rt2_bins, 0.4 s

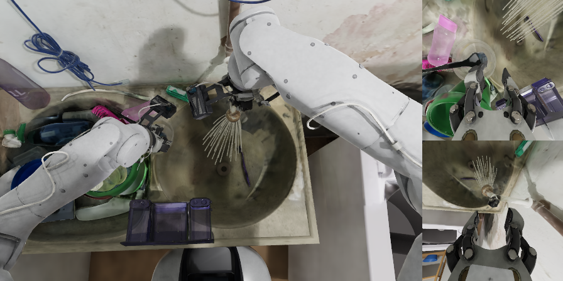R 526 -73 297, 19 4 -98, 95 25 19, 60. L 476 141 112, 31 -21 -93, -57 -82 0, 34. Camera 239 -2 854, 30 -1 -96, -3 -100 0

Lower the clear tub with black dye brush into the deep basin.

0 120 102 137 143 135 100 128 131 127 98 128 128 126 183
